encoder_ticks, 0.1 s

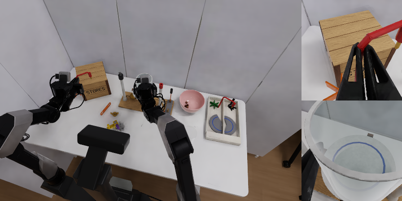R joints 39 122 -87 -17 -19 5, 481 -12 217, 89 32 -32, 33 -94 0, 84. L joints -12 86 -43 -32 24 -5, 397 314 268, 96 20 -20, 21 -98 0, 7. Camera -138 -195 965, 57 14 -81, 24 -97 0
2496,3435,1055,1853,1830,2102,84,1912,3022,1560,1682,2323,1989,7

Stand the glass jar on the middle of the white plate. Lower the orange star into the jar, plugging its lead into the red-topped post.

2473,3496,1038,1791,1894,2079,44,1876,2995,1478,1770,2207,2012,0
